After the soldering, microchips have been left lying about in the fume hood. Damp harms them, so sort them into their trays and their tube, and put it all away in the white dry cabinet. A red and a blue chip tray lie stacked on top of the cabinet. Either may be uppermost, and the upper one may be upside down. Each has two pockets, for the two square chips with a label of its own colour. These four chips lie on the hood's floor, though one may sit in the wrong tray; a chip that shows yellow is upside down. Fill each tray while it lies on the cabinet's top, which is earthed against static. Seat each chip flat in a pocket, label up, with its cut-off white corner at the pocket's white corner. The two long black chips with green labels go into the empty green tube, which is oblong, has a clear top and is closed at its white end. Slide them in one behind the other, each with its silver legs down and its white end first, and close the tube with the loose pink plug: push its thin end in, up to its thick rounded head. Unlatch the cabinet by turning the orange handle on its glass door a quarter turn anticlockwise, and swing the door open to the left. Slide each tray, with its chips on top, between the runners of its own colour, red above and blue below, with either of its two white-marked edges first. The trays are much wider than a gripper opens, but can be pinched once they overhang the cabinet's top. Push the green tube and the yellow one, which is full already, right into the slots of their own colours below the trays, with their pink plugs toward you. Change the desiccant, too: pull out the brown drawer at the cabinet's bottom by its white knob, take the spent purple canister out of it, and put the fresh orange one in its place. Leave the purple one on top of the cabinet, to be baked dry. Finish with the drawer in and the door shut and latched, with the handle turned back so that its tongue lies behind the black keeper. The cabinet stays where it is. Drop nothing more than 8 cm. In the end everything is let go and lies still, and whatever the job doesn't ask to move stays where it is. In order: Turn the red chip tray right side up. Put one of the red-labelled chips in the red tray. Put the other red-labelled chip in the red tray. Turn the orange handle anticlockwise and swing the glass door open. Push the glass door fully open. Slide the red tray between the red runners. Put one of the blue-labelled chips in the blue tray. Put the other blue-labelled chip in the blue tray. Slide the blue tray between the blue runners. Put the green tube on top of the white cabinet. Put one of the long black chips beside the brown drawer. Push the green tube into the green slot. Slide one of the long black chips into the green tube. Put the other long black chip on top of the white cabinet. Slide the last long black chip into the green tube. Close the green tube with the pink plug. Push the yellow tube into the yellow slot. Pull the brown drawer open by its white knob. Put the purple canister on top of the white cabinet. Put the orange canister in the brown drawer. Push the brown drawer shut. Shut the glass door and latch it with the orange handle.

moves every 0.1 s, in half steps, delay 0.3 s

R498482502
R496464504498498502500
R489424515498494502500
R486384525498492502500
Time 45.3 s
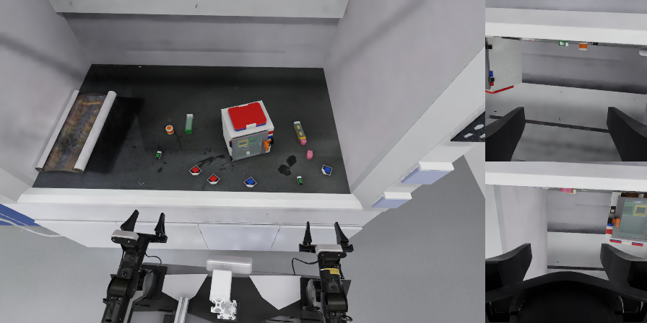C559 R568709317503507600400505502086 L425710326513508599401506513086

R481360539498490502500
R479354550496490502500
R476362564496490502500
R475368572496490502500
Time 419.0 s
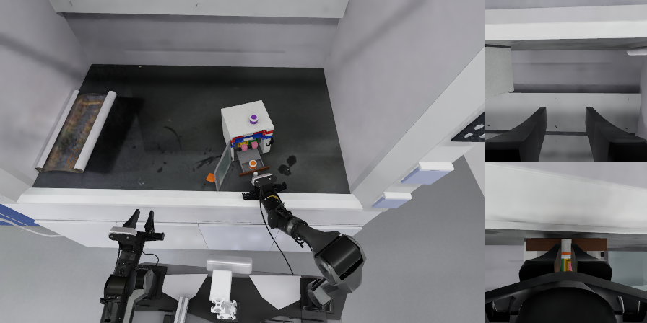C559 R517724366475547585404500472011 L422707327507514599400499507041

R493504517
R489506539500500500495
R482508559500500500495
R477506570
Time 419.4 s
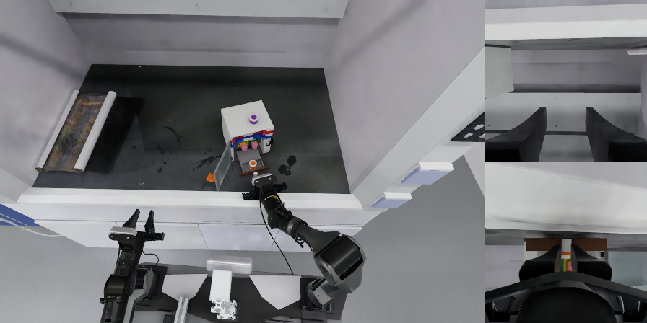C559 R517724366475546585404500472011 L422707327507514599400499507041

R475504574
R475500572
R476500566
R481500549
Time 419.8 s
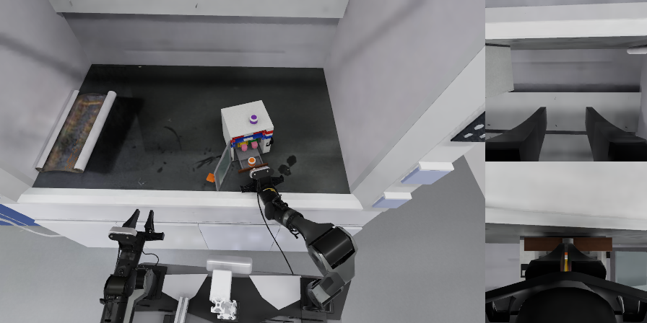C559 R514725376475545586404499473003 L422706327507514599400499507041

R485500541
R486500535
R488500531
R490498525
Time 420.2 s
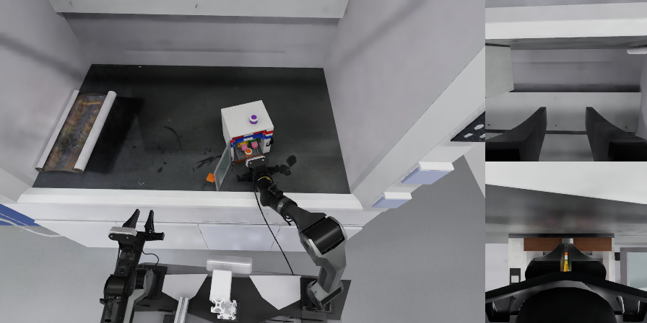C559 R512725385475545585404500472003 L422706327507514599400499507041

R491500521
R491502521
R491502521
R491500515
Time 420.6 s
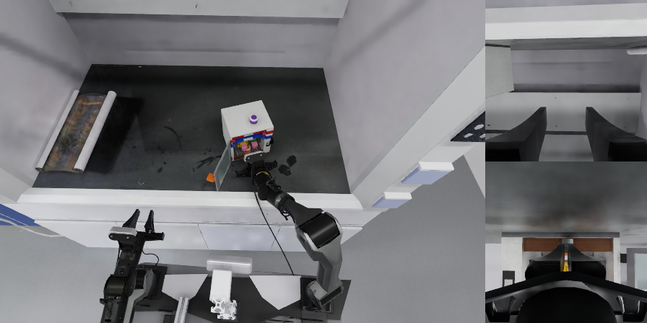C559 R510725390475546585404500472003 L422707327507514599400499507041

R493500513
R493498511
R495498508
R494496504
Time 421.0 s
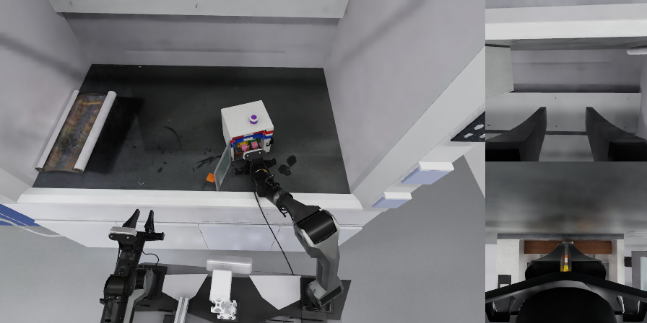C559 R510726392475546585404500472003 L422707327507514599400499507041

R494496502
R494496502
R494496502
R496496502
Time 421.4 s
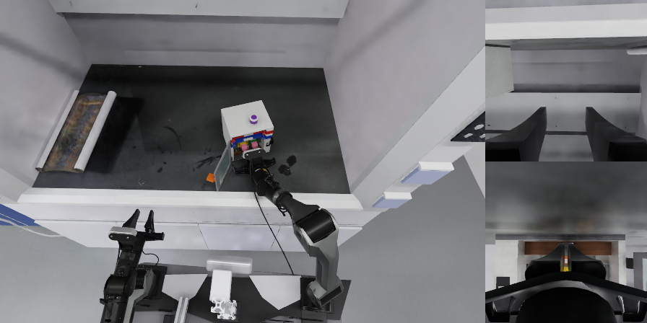C559 R509726393475546585404500472003 L422707327507514599400499507041

R494496502
R494496502
R498492494
R499486486
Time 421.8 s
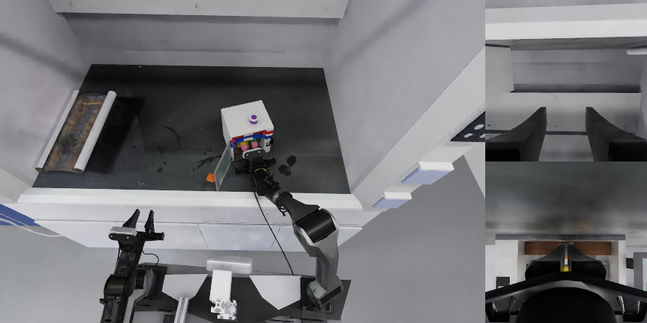C559 R509726393475546585404500472003 L422707327507514599400499507041

R498476466502496498500
R496464446505492492500
R485454433513486483500
R477448431518482477500
R475452432524478472500
R477458433526478468500
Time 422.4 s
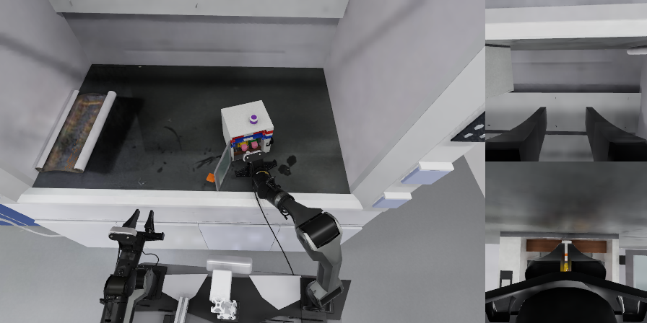C559 R509723386474546585405505469003 L422707327507514599400499507041

R478464437526480468500
R478466439528478464500
R478470443528478464521
R480474445528480466521
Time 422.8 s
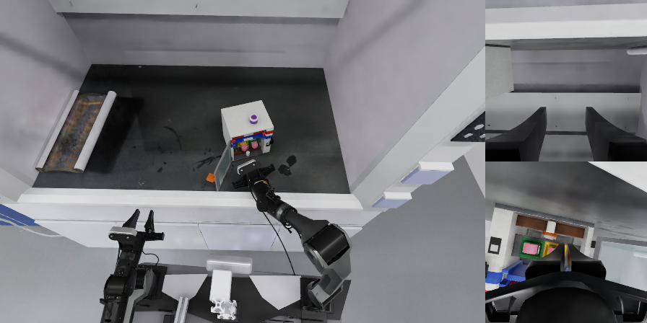C559 R506717376470540587412524459003 L422707327507514599400499507041

R478476445528480466524
R476478445528480464515
R474478446528478464507
R474480448528478464500
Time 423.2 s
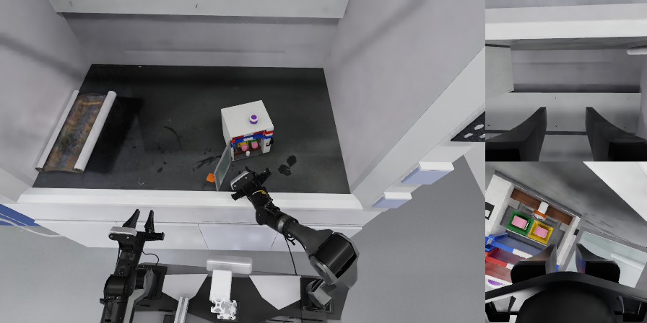C559 R503713367467534588424546454031 L422707327507514599400499507041

R472482448528480466500
R468482448530478464500
R464482448530478464500
R465484450528478466500
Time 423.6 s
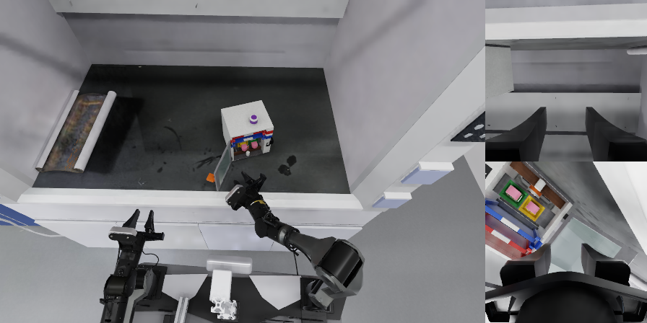C559 R499710358461528588441566453037 L422707327507514599400499507041

R461484453528478466500
R457486455528480466500
R453486459530480466500
R450488465530482466500
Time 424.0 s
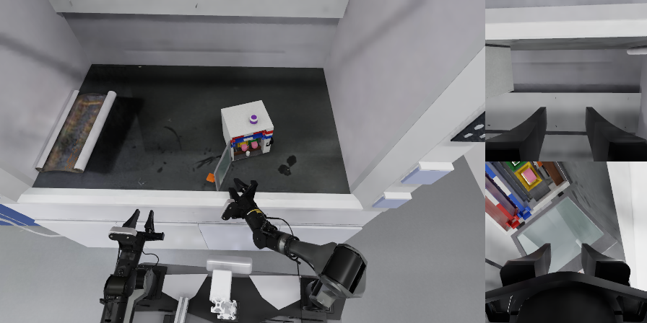C559 R493707350454523586462582457037 L422707327507514599400499507041

R446490478532484466500
R445492488530486468500
R456496495522492476500
R460498503519494481500
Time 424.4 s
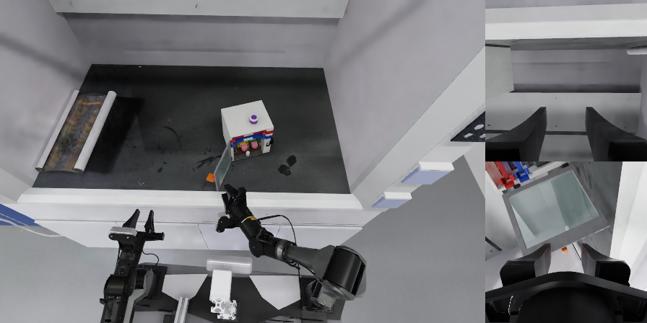C559 R485705344448519583483593468037 L422707327507514599400499507041

R464500508517496483500
R467500510515498485500
R470500508513498487500
R472498506511498489500
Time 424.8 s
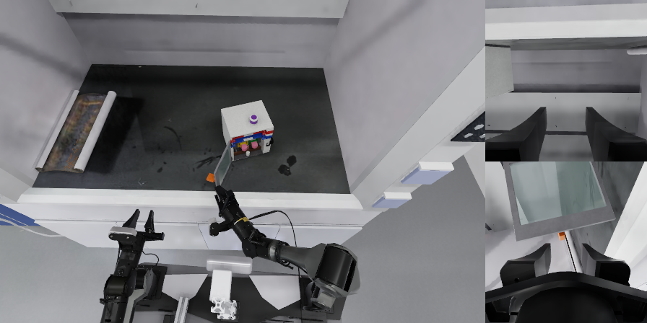C559 R479705344446517583496597478037 L422707327507514599400499507041

R476498508511500491500
R479500509512500493500
R481500511510500493500
R482498507508500495500
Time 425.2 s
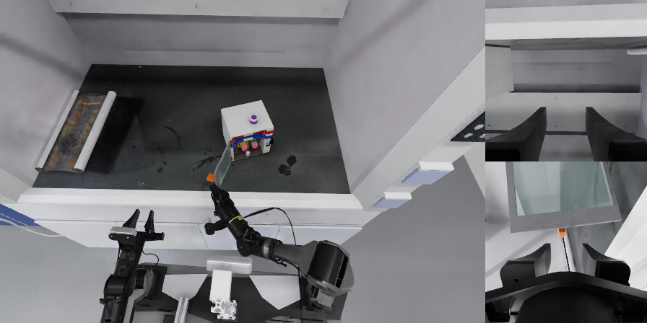C559 R475705345446516583504599484037 L422707327507514599400499507041

R486494505506500498500
R490494503
R494496500
R494496500
